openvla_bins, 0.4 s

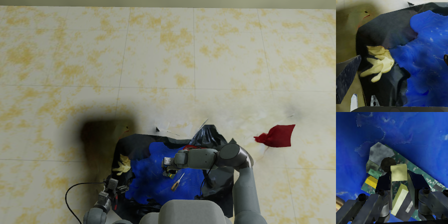R 9 380 1521, -24 41 88, 3 -90 43, 20. L -268 367 1321, 23 -43 87, 96 27 -12, 101. Camera 1570, -2 -43 -90

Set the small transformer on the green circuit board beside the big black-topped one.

128 120 115 130 133 138 10 128 128 128 128 128 128 255
